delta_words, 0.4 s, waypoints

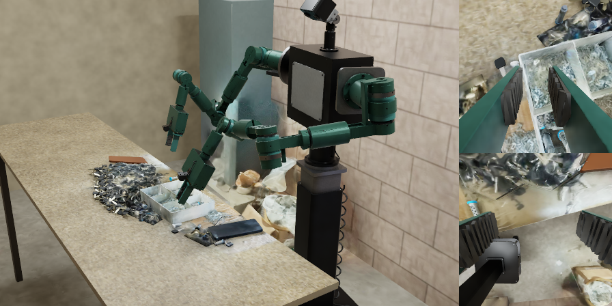R -254 755 2163, -23 96 -13, -34 4 94, 80. L -166 771 1656, -49 87 -13, -32 -4 94, 25. Camera 862, 0 34 94, 100 0 0

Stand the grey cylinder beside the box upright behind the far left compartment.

R right 0 tipaway 0 L right 24 up 3 near 28 tipnear 2 ccw 12 tipleft 5 open 1
